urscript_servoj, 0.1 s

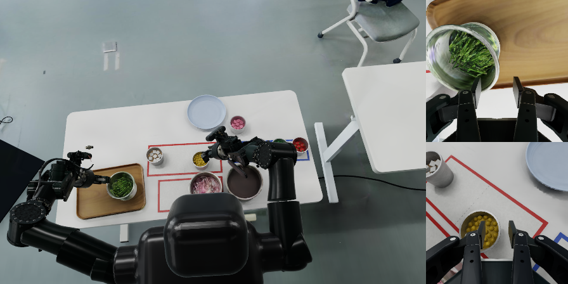R joints 97 -2 -54 68 -34 3 9, 457 -34 104, 37 44 -82, 62 -77 -13, 37. L joints -84 64 32 -73 74 -43 -23, 344 409 130, 18 -21 -96, 17 97 -18, 45. Camera -36 -47 1313, 40 -1 -91, -7 -100 -2
servoj([1.6919, -0.0352, -0.9421, 1.1887, -0.5886, 0.0494, 0.1545]) # right
rq_move(148) # right
servoj([-1.4678, 1.1090, 0.5576, -1.2693, 1.2940, -0.7457, -0.3977]) # left
rq_move(125) # left

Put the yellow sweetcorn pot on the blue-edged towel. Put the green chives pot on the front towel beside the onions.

servoj([1.6731, -0.0226, -0.9551, 1.1536, -0.6179, 0.0371, 0.1716]) # right
rq_move(150) # right
rq_move(121) # left
